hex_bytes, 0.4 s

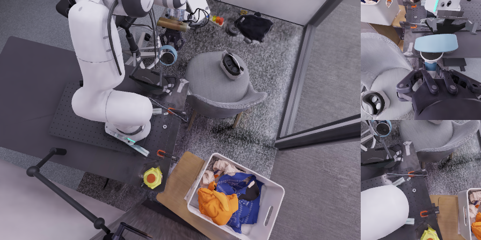R -52 892 589, -16 79 -59, -97 0 26, 36. Camera 1094, 0 97 25, 100 0 0

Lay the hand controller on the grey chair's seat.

7927737AD8327D07ADFEB
